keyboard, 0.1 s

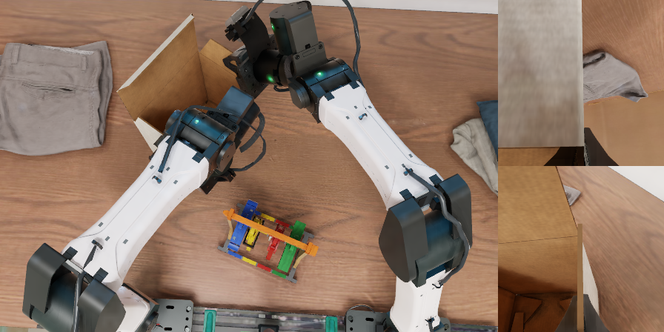R -37 695 415, -71 57 42, 60 17 78, 3. L -153 714 266, -56 74 39, -59 -3 -80, 3. Camera 921, 0 96 30, 100 0 0

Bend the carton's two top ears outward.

R> d2 f1 w3 k4 j5 x3 L> x3
